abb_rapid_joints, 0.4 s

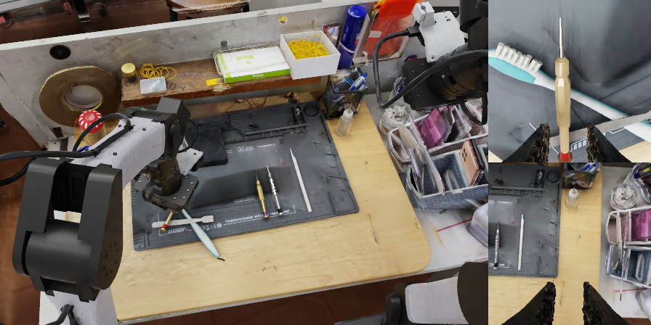R joints -12 77 99 -83 -6 -13, 282 -284 312, 48 0 -88, 2 -100 1, 21. L joints -21 109 74 -56 0 11, 311 118 37, -3 1 -100, -55 -84 1, 28. Camera -105 56 813, 53 -11 -84, -19 -98 0
T_ROB_R: MoveAbsJ [-12.4,77.5,99.1,-83.1,-5.7,-12.5], vmax, fine, tool0;
T_ROB_R: g_MoveTo 21.1;
T_ROB_L: MoveAbsJ [-21.2,108.8,74.1,-56.5,0.2,11.0], vmax, fine, tool0;
T_ROB_L: g_MoveTo 27.6;

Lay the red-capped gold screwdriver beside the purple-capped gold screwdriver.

T_ROB_R: g_MoveTo 21.3;
T_ROB_L: MoveAbsJ [-20.7,109.1,71.0,-52.5,-0.1,11.0], vmax, fine, tool0;
T_ROB_L: g_MoveTo 26.3;
